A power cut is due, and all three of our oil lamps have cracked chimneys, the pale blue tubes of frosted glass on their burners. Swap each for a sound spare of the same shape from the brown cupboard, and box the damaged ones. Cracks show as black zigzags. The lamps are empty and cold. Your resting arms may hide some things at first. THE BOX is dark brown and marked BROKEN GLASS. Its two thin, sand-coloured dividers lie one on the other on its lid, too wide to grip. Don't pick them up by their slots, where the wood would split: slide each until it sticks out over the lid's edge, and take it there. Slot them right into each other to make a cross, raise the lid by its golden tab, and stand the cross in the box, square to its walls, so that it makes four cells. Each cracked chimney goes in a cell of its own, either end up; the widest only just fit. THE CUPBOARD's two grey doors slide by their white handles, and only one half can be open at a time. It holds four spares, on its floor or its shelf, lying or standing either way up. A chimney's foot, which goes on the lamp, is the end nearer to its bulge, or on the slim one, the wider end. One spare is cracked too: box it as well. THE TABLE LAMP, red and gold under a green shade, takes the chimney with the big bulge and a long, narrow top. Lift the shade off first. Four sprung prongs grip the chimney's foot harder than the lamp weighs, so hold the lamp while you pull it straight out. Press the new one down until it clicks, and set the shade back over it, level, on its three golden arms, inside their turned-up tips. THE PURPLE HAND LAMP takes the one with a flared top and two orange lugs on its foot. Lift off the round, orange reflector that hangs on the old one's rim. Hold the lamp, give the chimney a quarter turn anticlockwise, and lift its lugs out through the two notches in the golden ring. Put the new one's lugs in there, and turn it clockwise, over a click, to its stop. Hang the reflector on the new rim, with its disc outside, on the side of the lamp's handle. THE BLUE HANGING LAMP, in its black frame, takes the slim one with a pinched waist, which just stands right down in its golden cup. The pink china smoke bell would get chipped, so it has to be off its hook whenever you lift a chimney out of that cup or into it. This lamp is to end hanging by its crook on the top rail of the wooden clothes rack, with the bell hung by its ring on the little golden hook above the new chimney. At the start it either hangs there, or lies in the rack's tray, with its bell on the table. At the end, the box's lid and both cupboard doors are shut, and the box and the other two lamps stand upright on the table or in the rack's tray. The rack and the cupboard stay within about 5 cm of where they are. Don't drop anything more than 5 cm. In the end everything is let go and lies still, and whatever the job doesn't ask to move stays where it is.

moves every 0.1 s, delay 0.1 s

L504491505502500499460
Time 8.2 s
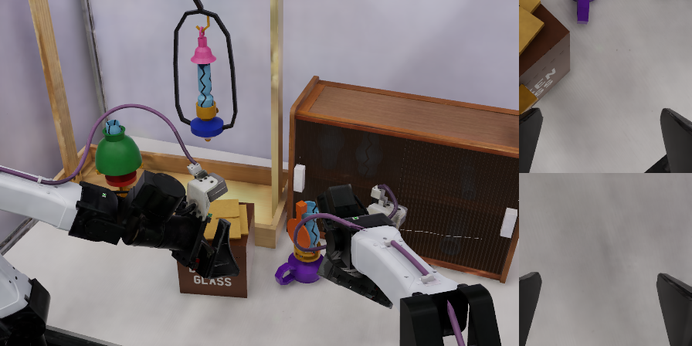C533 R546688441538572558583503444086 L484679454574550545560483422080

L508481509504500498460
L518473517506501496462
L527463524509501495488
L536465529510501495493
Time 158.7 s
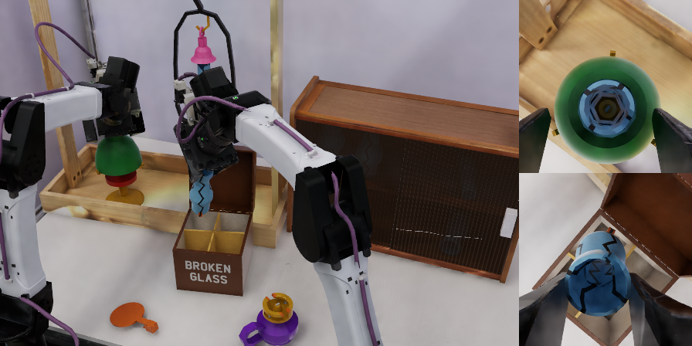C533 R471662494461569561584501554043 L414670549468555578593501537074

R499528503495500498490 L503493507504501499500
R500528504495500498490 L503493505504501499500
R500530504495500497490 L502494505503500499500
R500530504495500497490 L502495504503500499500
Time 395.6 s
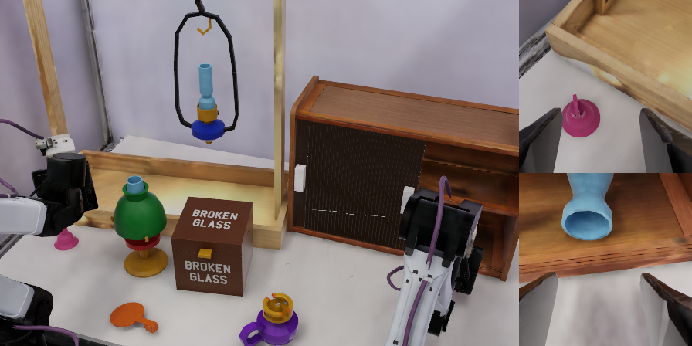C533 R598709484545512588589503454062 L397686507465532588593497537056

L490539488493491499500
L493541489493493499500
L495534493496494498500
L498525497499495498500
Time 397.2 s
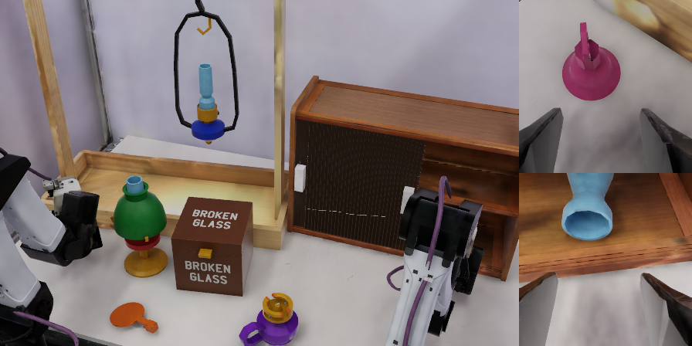C533 R598709484545512588589503454062 L395709504460540582590500543056

L496500499
L496501497
L496502496
L496502496
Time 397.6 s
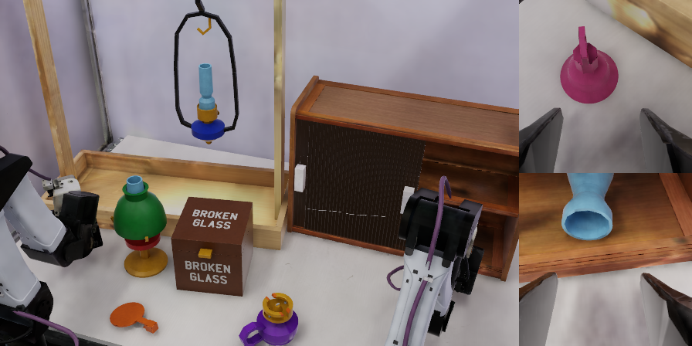C533 R598709484545512588589504454062 L395709504460539583590499544056

L497502497
L498502498
L499502498
L499502498
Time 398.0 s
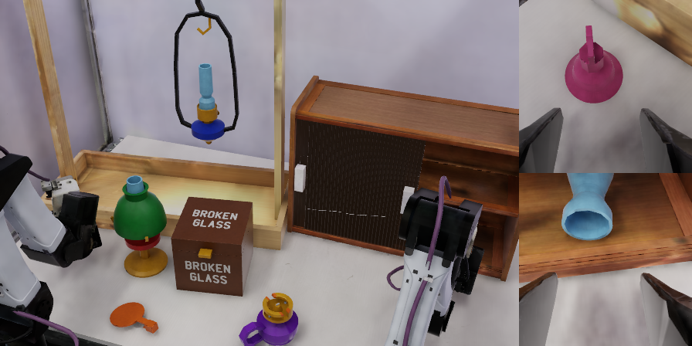C533 R598709484545512588589504454062 L395709504459539582589499545056

L499502499
hold
hold
hold
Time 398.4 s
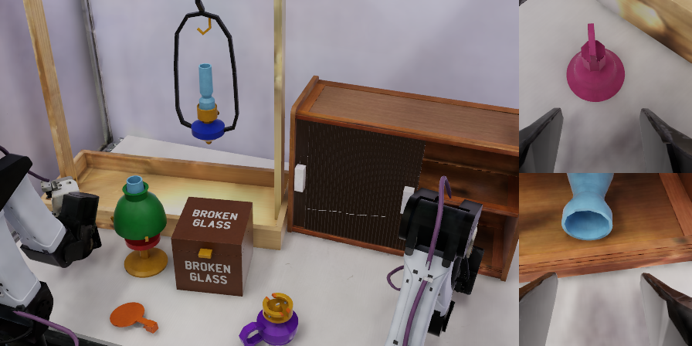C533 R598709484545512588589504454062 L395709504458540582589499546056

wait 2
L498501502501500501500
L496502503502499502500
L495502505503499502500
L494500508505498502500
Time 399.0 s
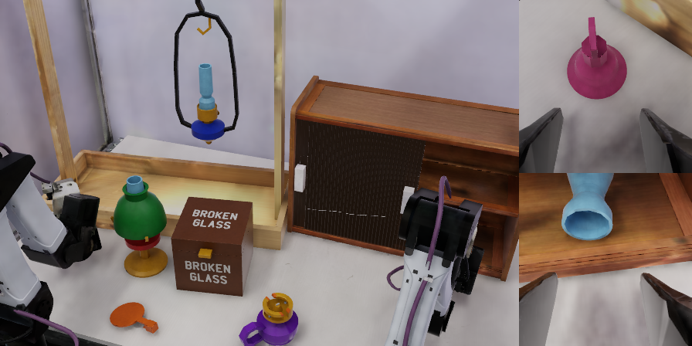C533 R598709484545512588589504454062 L394712503458541581589501546056

L493496510507498502500
L493494511508498503500
L493494512508498503500
L493492514508499502500
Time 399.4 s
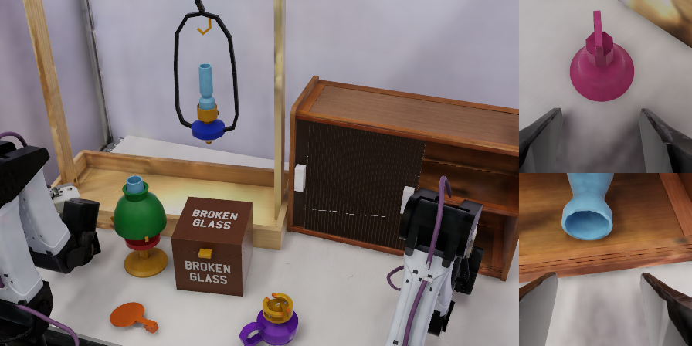C533 R598709484545512588589504454062 L393714504456539581588502547056

L492492516507499501500
L492491518507500501500
L495493520506501501500
L498493523505502500500
